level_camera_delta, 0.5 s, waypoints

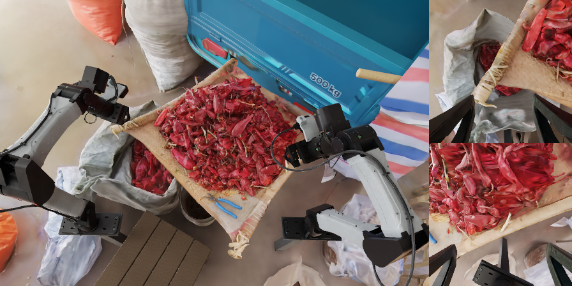R 294 714 383, -21 91 35, 91 5 42, 98. L -326 750 543, 15 90 40, 93 0 -36, 66. Camera 1428, 2 87 50, 100 -3 0

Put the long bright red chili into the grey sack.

R418554448491471503483 L560556527499515501470
